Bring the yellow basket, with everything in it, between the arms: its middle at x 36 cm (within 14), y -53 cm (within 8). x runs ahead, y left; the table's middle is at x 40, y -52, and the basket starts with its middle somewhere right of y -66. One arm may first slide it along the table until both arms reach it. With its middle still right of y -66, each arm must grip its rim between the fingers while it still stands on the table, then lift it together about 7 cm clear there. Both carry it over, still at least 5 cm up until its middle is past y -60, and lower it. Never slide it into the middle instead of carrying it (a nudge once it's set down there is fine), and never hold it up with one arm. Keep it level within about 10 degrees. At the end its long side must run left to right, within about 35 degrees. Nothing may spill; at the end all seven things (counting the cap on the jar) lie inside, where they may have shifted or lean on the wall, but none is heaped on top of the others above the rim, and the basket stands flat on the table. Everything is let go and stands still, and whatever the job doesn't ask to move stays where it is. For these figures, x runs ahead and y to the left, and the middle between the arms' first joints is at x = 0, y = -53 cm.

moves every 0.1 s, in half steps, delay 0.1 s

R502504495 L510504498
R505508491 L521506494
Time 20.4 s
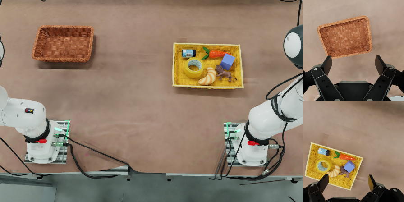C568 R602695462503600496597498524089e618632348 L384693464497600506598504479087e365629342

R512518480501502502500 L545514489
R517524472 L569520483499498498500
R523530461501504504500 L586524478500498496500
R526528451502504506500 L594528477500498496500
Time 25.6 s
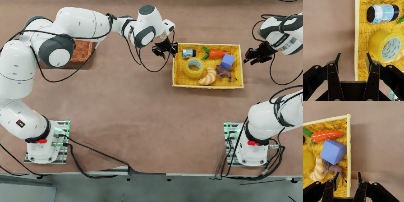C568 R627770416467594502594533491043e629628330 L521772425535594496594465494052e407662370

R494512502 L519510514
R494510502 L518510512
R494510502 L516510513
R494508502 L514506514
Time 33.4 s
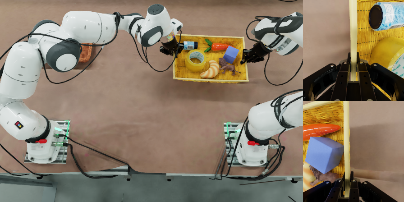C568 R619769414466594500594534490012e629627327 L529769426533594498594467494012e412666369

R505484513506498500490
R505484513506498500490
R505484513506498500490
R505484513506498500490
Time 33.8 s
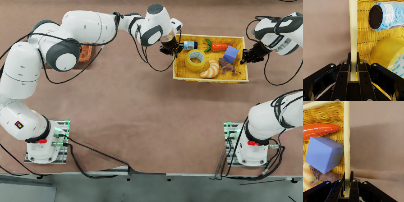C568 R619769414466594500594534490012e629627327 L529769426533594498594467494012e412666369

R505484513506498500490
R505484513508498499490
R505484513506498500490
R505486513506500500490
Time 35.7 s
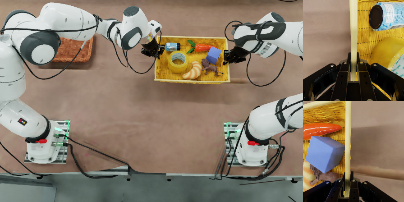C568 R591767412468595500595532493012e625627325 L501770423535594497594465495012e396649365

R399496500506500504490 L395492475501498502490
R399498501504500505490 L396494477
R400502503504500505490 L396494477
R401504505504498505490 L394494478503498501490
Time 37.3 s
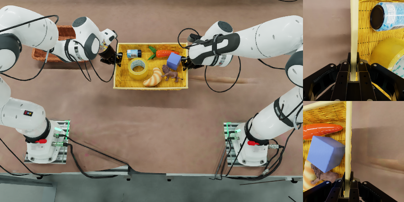C568 R540771405467594501594533496012e610630337 L450775413535594499594465499012e377633349

R496600523 L493580505
R503592523 L501578508
R506578521 L504564509
R509564522 L504550511
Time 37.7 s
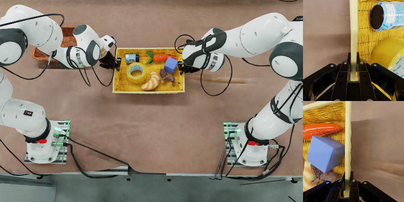C568 R537783405466594500594534497012e602633346 L447785412533594499594467499012e378636356

R511548522 L507534512
R511538522 L507522512
R510530520503504501531 L507514512501502497537
R511526517503504501531 L508514510501502497537
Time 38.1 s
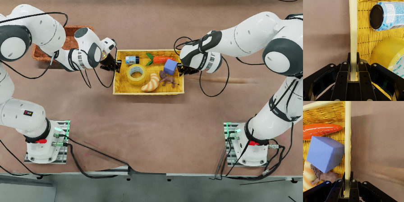C568 R537787406466594500594534497012e600635350 L447789413533594499594467499012e379639360

R511526517502504499531 L508514510501502497537
R506526510500502500520 L510512509499500498525
R501526504500500500508 L514510507499498498511
R499526503 L516508507
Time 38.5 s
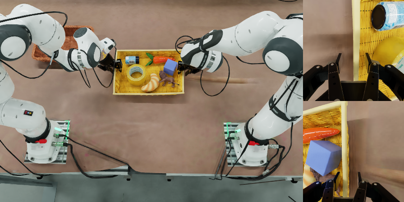C568 R539787407466594501594534495043e600636350 L446790413533594499594467497049e379639360

R498526501 L516508507
R498526501 L516508507
R498526501 L516508507
R498526501 L516508507
R498526501 L516508507
R499526503 L516506509
R503504503 L510488509
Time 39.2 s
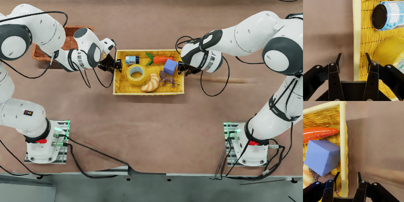C568 R539788407466594501594534495043e600636351 L446791413533594499594467498049e379639361

R507480501 L502468506
R516446502 L489440504
R526420500 L477416501
R536398492500500500537 L464394497500498500531
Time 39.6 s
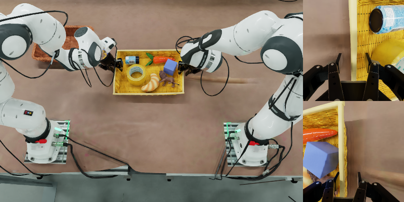C568 R540787409466594502594534496043e600636351 L447789414534594499594466498049e379639360

R545386482498500501537 L457380494500498500531
R545398471497500499540 L455392486501500502537
R543414468497500499533 L455410479501500504523
R538444470497500497521 L463440478501500504509
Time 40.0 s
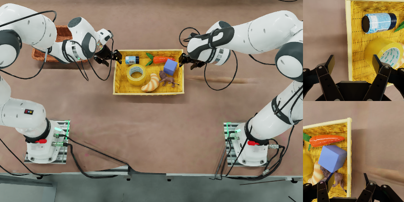C568 R542774411465594502593535496074e607631342 L444776417536593499593464498083e376633350

R530470473499500496509 L471464477
R525486477 L477480481
R522494478 L482488481
R520494481 L483488485
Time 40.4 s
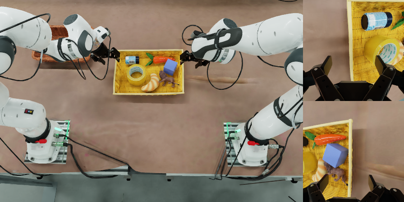C568 R544770410464593502593536496089e611629337 L442771416535594500594465497087e375631344

R519492484 L486486486
R517492484 L486486486
R517492484 L486486486
R517492484 L486486486
R517492484 L486486486
R517490484 L486486486
R516490487 L487484488
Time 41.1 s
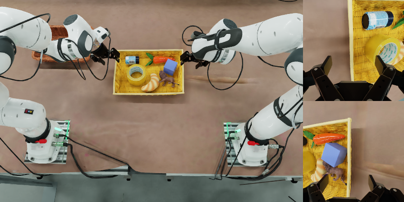C568 R545770409465594502594535496089e611629337 L442772415535594499594465497087e374631343

R511488489 L488486492
R509490490 L491488495
R507492491 L496492495
R506492493 L499496496
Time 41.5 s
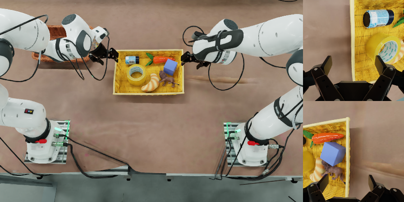C568 R546770408466594502594534496089e612629336 L440770414534594500594466498087e374630341

R506492493
R506492493
R506492493
R506492493
R506492493
R504492494
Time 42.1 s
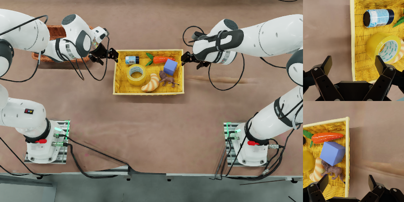C568 R546770408466594502594534496089e612629335 L440770414534594499594466497087e374630340

R502494495
R501496497
hold
hold
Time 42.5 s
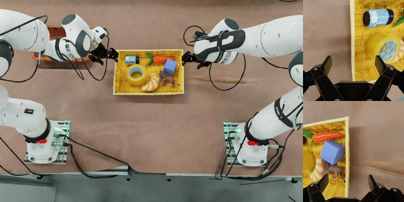C568 R546769408466594502594534496089e613629334 L440770414534594500594466498087e374630340

hold
hold
hold
hold
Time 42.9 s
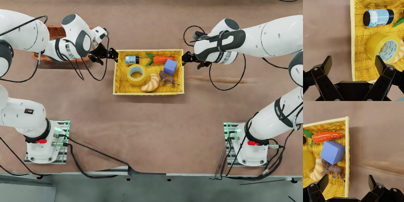C568 R546769408466594502594534496089e613628334 L440770414534594500594466498087e374630340

hold
hold
hold
hold
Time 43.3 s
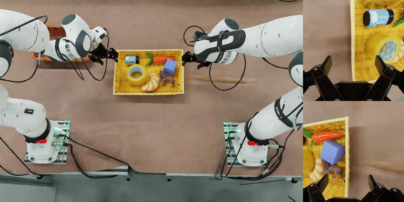C568 R546769407466594502594534496089e613628334 L440770414534594500594466498087e374630340

hold
hold
hold
hold
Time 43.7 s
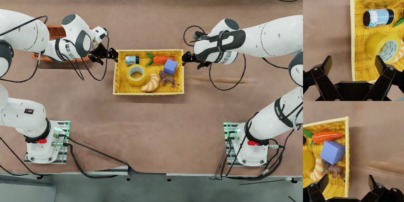C568 R546769407466594502594534496089e613628334 L440770414534594500594466498087e374630340

done
